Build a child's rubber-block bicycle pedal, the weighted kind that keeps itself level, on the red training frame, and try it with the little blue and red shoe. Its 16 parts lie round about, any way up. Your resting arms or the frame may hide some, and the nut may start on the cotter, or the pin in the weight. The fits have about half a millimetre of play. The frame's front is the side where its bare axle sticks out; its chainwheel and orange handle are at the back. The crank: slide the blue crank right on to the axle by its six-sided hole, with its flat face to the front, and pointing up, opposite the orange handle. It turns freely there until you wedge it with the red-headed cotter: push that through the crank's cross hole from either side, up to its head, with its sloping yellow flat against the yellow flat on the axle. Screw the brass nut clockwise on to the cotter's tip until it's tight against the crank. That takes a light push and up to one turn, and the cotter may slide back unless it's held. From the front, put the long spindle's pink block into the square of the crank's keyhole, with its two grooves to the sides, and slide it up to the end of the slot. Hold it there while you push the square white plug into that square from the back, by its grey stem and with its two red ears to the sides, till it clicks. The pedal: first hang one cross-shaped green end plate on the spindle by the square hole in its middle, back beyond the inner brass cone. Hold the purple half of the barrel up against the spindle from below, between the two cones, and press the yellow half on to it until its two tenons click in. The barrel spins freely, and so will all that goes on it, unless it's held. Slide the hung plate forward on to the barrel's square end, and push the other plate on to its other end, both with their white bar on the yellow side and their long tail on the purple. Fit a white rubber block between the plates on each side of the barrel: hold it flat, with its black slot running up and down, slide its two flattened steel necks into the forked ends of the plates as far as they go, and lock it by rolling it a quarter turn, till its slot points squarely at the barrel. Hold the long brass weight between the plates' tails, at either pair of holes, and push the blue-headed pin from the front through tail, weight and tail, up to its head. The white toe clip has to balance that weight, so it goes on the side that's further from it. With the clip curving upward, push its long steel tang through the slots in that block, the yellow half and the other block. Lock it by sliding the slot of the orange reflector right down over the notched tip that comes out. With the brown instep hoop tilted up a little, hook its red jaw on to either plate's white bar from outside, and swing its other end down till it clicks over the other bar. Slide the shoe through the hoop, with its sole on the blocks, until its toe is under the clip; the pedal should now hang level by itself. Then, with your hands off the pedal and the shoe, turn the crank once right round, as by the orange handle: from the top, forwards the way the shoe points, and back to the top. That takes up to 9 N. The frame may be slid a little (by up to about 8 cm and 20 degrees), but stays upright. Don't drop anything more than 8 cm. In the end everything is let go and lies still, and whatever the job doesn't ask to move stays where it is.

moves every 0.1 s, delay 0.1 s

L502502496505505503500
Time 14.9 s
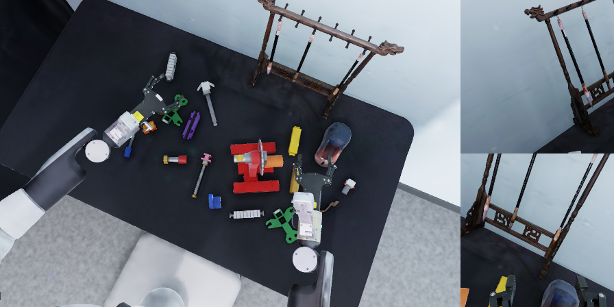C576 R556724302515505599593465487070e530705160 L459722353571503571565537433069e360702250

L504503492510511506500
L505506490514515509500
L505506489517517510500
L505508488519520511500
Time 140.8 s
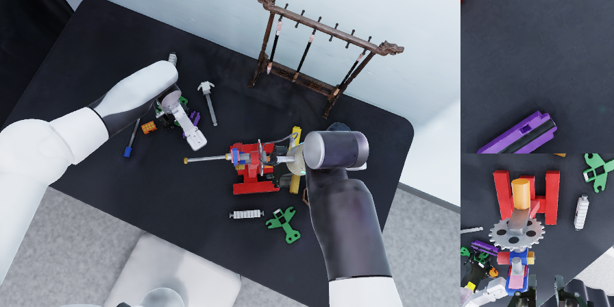C576 R522696287474596506506508400022e540615205 L457760339500600499420499441037e410661286

hold
hold
L501500501501500500463
L500500501501500500463
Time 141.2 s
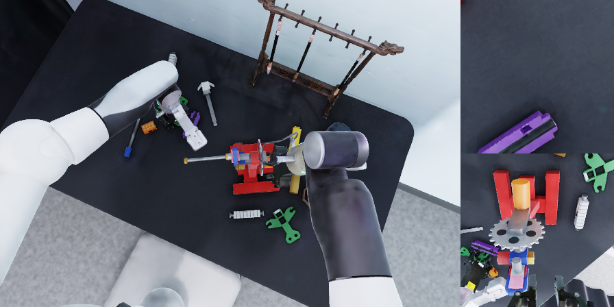C576 R522696287474596506506508400022e540615205 L457760339500600499420499441031e410661286

L500500500500500500474
L500500500500500499474
L500500500500500500474
hold
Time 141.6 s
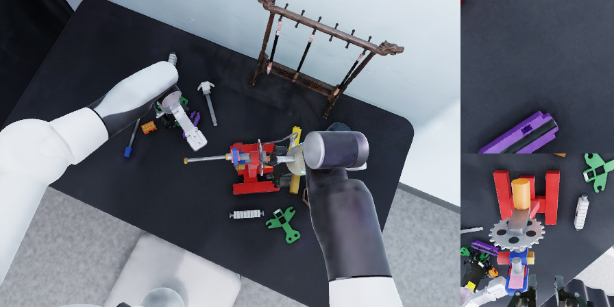C576 R522696287474596506506508400022e540615205 L457760339500600500419500441026e410661286

hold
hold
hold
R488498497503497498500 L499493500
R476496493506494496500 L499486499
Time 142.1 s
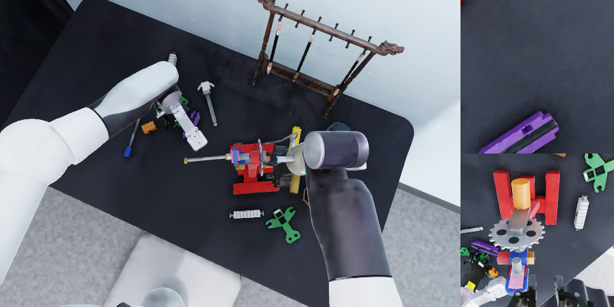C576 R522696287474596507506508401022e540614205 L457760339500600499419499441026e409660286

R463492488509490495500 L500478499497496497490
R456490486511488494500 L500474497495492495490
R452489485512487493500 L499471494492488493490
R452489485513487492500e488472484 L500468490489485491490
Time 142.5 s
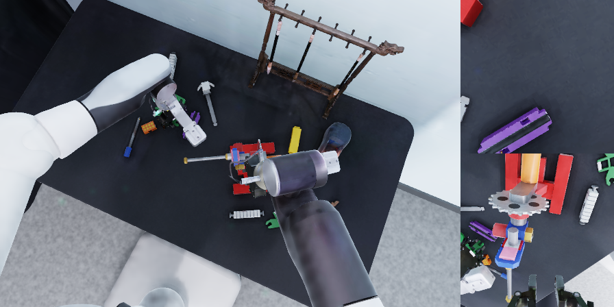C576 R507694283480597516521520404022e540607199 L457752336504600493424499435026e403656288

R451490484513487492500e483471487 L500470488485481488490
R452490483512487491500 L500472486483479486490
R452490484511487492500 L499476485482478486490e468494502
R451490484512486492500 L499478483481478486490e467496501
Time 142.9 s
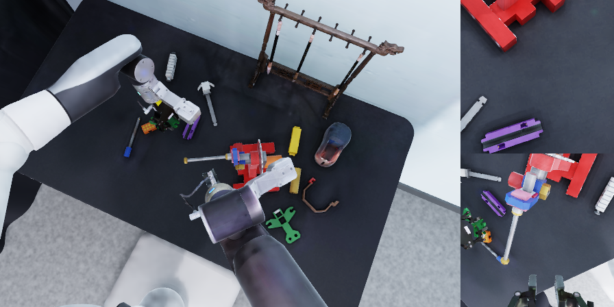C576 R488690277487594530539533414022e534597194 L458741330526593475444493417026e392653290

R451491484512486492500e469473495 L498478487481479487490
R452492484512487492500e463472496 L499478487481479485490
R462492488510489492500 L499482485480479485490
R467494489508491494500 L499482486479479486490
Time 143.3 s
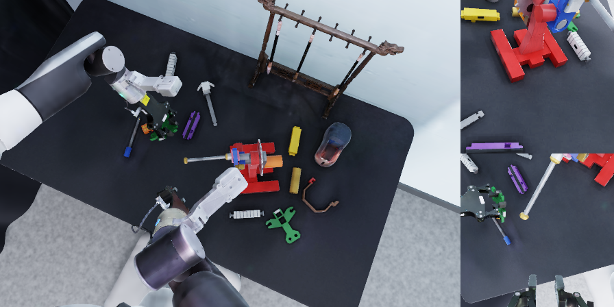C576 R469687271490590543557541429022e524589192 L459731323553575462468476408026e378654289

R481496494504495497500 L500482485479480486490
R492499497 L501482485479480486490
L500484485479480486490
Re494496497 L500484485479481486490
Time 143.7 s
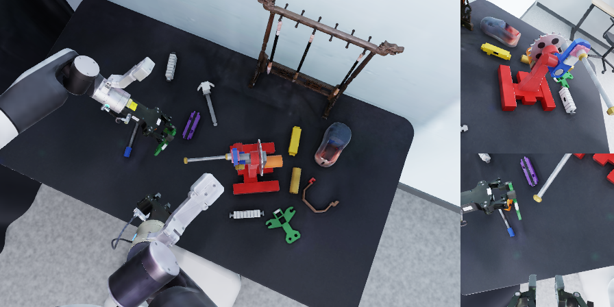C576 R463686269491588547563542435022e519586192 L460723317578549462488452413026e364659285

Re494496497 L500484484478481487490
R500499502 L501484484478481487490
L501484484478481487490
L501485484477481487490
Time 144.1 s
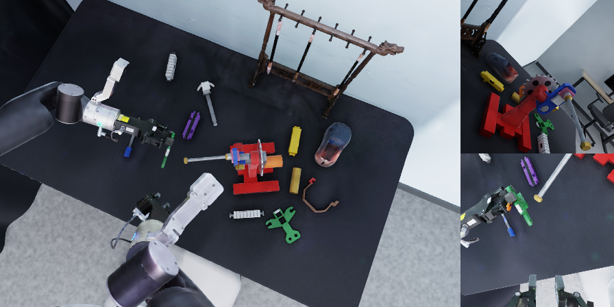C576 R462686269491588547563542435022e518585192 L462715311595521476498428430026e351663277

L503486484478482488490
L504487484479484489490
L506488487483487491490
L508491489487490493490
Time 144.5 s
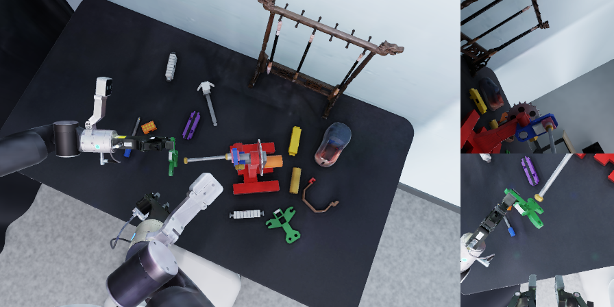C576 R462686269491588547563542435022e517585192 L463708306600499498499411455026e343665271

L510493493492494495490
L511496495495496497490
L508497498498498499490
L503499498
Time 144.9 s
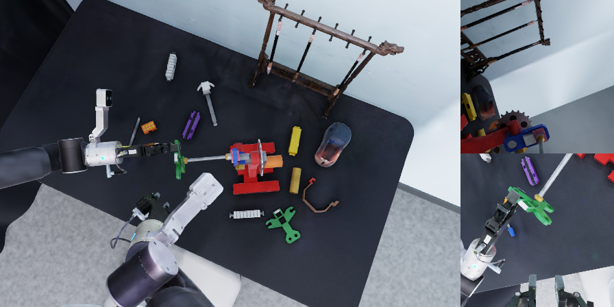C576 R462686269491588547563542435022e517585192 L467706304600494508497406465026e342666270

hold
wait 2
L504499501
L507499501499500501490
L509498501
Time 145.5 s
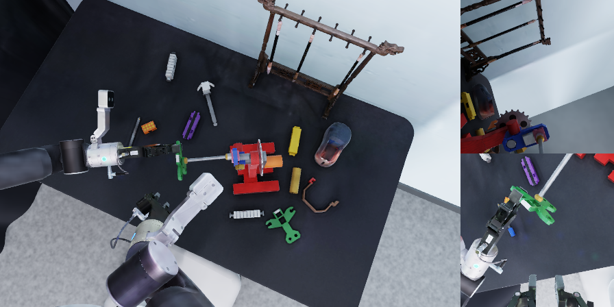C576 R462686269491588547563542435022e517585192 L468706304600494508497406466026e343666270

L509497501
L507497500
L506498501
L507498502
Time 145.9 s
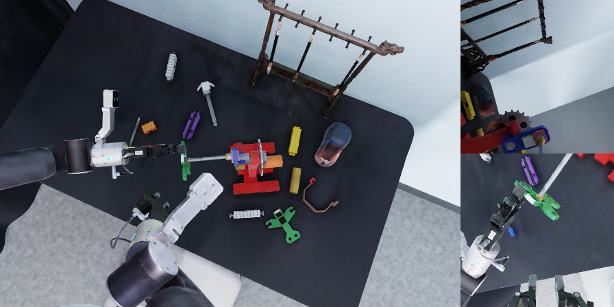C576 R462686269491588547563542435022e517585192 L471706304600495507498406466026e344667271

L506498502
L505498502
L506499503
L505499502
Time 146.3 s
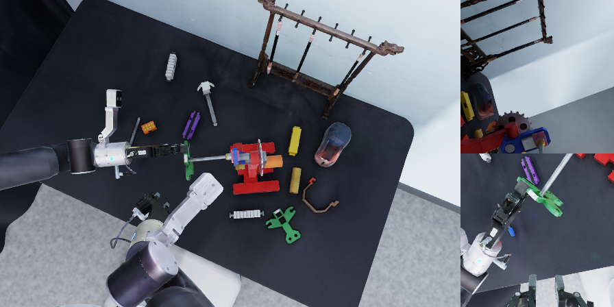C576 R462686269491588547563542435022e517585192 L473706304600495507498406467026e345668271

L502498502
L500499502
L500499502
L500499502
L500499501
L500499501
hold
L512499502
L523498502
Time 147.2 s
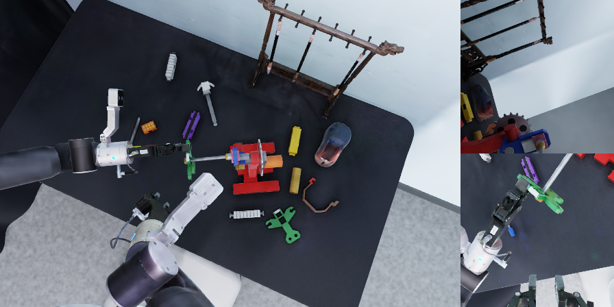C576 R462686269491588547563542435022e517585192 L474706304600495508498406466026e347669272

L533496501
L533497502
L522497501
L518498501
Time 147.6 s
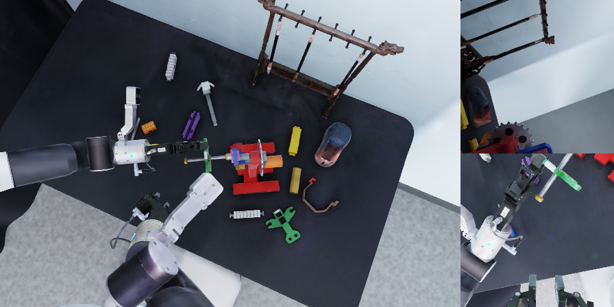C576 R462686269491588547563542435022e517585192 L485705305600495508498406466026e354672275

L517499502e511511501
L518498501e511511500
L513500500500499500490
L510502499
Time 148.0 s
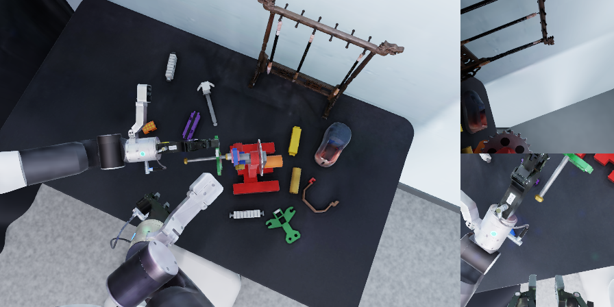C576 R462686269491588547563542435022e517585192 L492704306600495508498406466026e358676276

L509501498
L508501499
L507500500
L507499501
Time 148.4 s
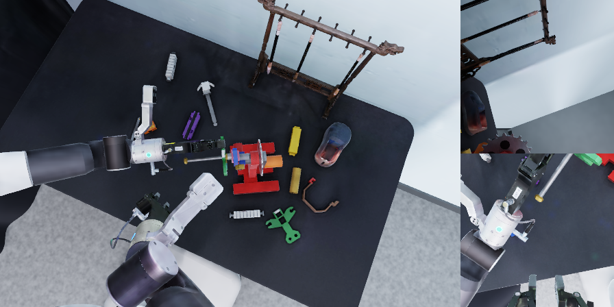C576 R462686269491588547563542435022e517585192 L495704306600495508498406466026e361677276

L506499500
L505500500
L504501500
L503501500e501506497
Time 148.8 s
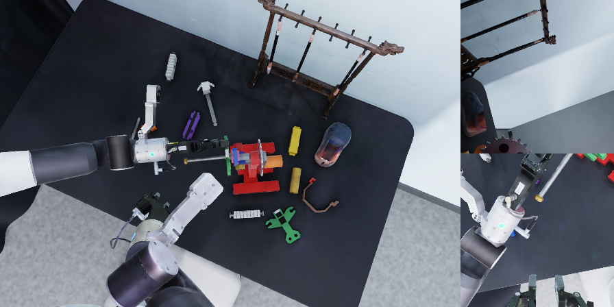C576 R462686269491588547563542435022e517585192 L497704306600495508498406466026e362678277

Le500505497
L500502499
L500502499
L500502499
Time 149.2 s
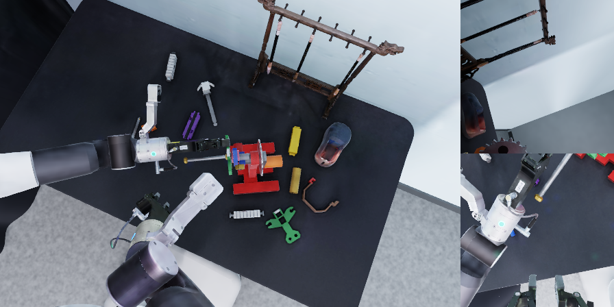C576 R462686269491588547563542435022e517585192 L498704306599495509498406465026e363679276

L500502499
L500502499
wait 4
L500500500500500500514
L500500500500500500509
L500500500500500500507
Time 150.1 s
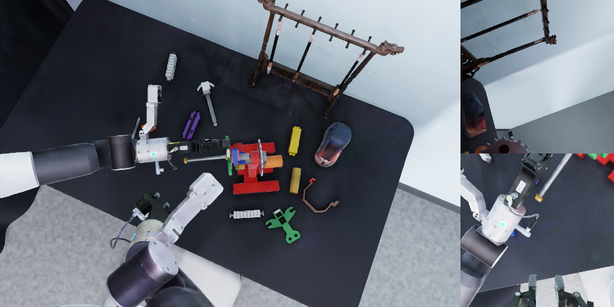C576 R462686269491588547563542435022e517585192 L498704306599495509498406466030e363679276

hold
hold
hold
L494500499
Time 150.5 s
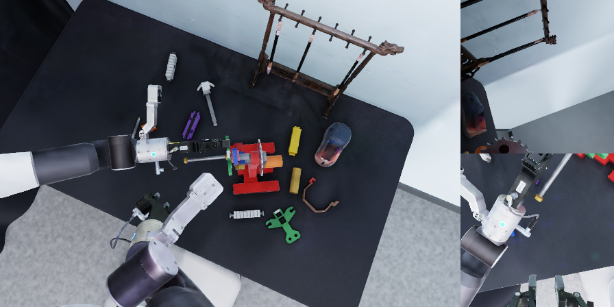C576 R462686269491588547563542435022e517585192 L498704306599495509498406466034e362679276

L488500499
L482503502500500505500
L480506504501499509500
L479508509502498516517
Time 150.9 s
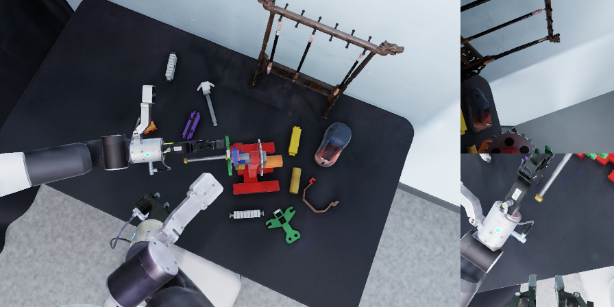C576 R462686269491588547563542435022e517585192 L493706306600500509503406466034e358676275

L479511510502498521517
L480512514504498525512
L482517516504498529500
L483517518504498531500
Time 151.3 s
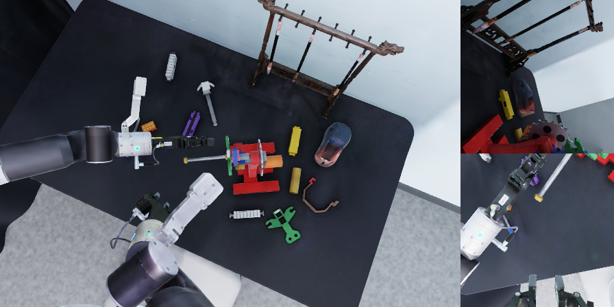C576 R462686269491588547563542435022e517585192 L484714311594533512535413464050e353669276

L483518518504498531500e512494510
L485520517503498531500e521500512
L487522516503498531500
L487524517503498531500
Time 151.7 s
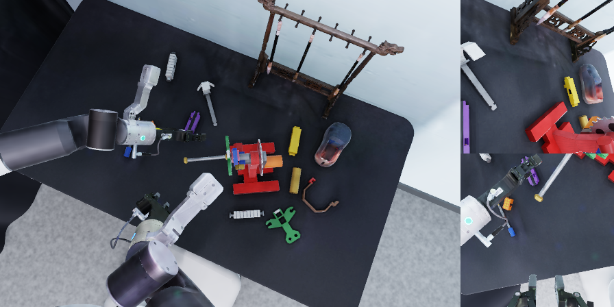C576 R462686269491588547563542435022e517585192 L476725318567572517572441463050e359665280

L487526517503498531500
L488526515503499529500
L489525514503499527500e547510507
L490523512502499523500e542512503
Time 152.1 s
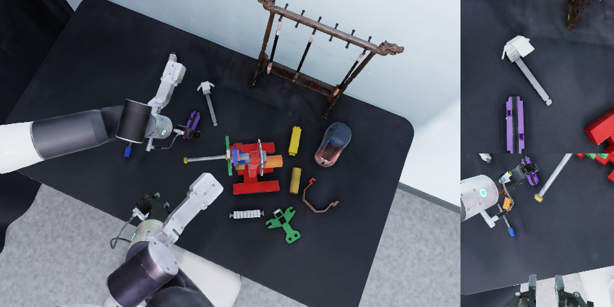C576 R462686269491588547563542435022e517585192 L468737325529593522591481464050e375665286

L494523507501499518500
L496513504501499510500
L501501502
L500497502
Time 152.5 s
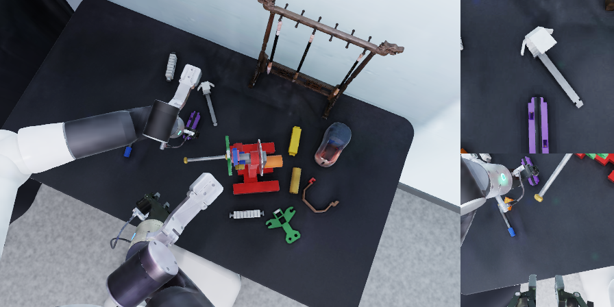C576 R462686269491588547563542435021e517585192 L466744327508597524593501464050e387668287

L500498501
hold
hold
hold
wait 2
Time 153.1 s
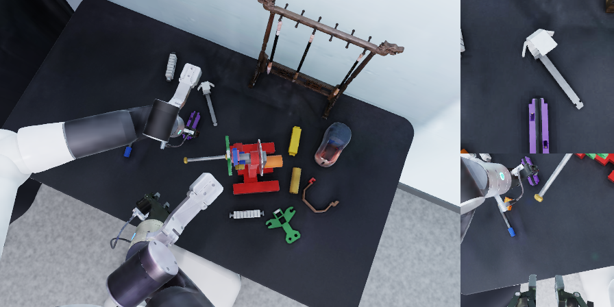C576 R462686269491588547563542435021e517585192 L466744327508597524594501465050e388668287

hold
L503511509
L505519515
L505519512
L503518506
L503517504
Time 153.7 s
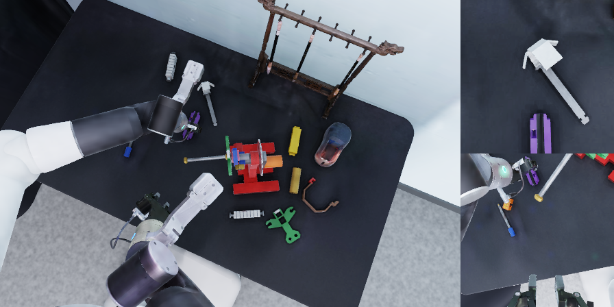C576 R462686269491588547563542435021e517585192 L467749332509596525594501465050e391669286

L502516503
L502513502
L501511502e507510495
L501508500e505510495
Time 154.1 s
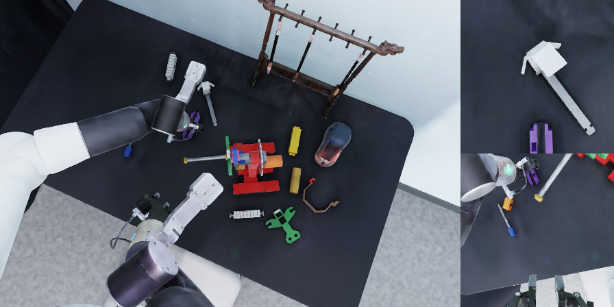C576 R462686269491588547563542435021e517585192 L468754335508596525594501465050e394670286

L502508498
L501508500
L501509500
L501509499
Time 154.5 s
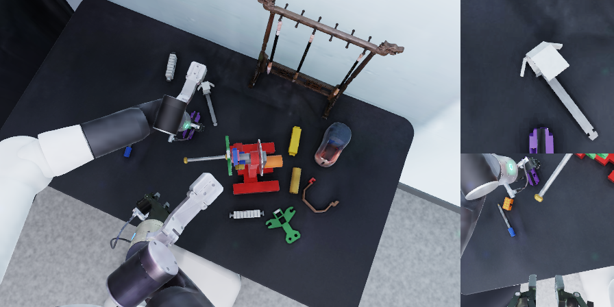C576 R462686269491588547563542435021e517585192 L468756335508596525594501465050e396673284

L501507498
L501504498
L500503498
L500502498
